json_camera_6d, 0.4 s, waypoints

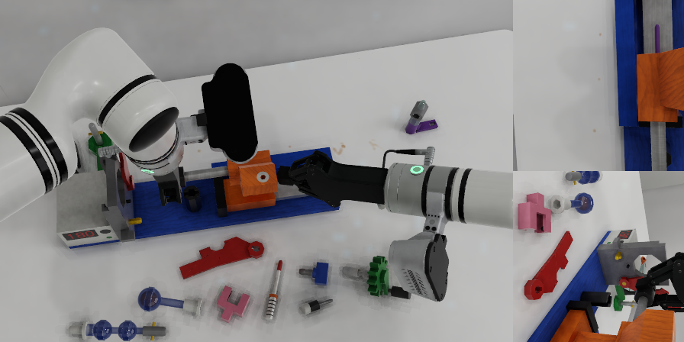R 35 6 714, -85 -9 52, -39 -55 -74, 0. L -110 8 752, -4 21 98, 15 97 -20, 26. Camera 785, 0 -46 -89
{"right": {"position": [0.035, 0.006, 0.714], "rotation": [-0.356, 0.830, -0.429, -0.394, -0.550, -0.736], "gripper": 0.000}, "left": {"position": [-0.110, 0.008, 0.752], "rotation": [0.988, -0.139, 0.067, 0.150, 0.968, -0.201], "gripper": 0.026}}

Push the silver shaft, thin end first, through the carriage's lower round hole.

{"right": {"position": [0.035, 0.006, 0.714], "rotation": [-0.356, 0.830, -0.430, -0.394, -0.550, -0.736], "gripper": 0.000}, "left": {"position": [-0.099, 0.007, 0.753], "rotation": [0.988, -0.137, 0.066, 0.148, 0.969, -0.200], "gripper": 0.000}}
